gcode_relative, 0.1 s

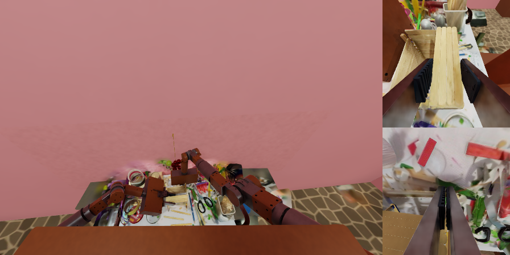R 436 39 21, -10 3 -99, 13 -99 -5, 1. L 325 95 125, 6 -76 -64, -100 -8 0, 35. Base. Camera 55 1 871, 75 -1 -66, -1 -100 1

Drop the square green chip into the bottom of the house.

T1 G91 G1 X2.4 Y-0.5 Z1.1 A0.4 B-0.5 C-0.3 S0.0
T2 G91 G1 X0.0 Y0.0 Z0.0 A0.0 B0.0 C0.0 S31.7
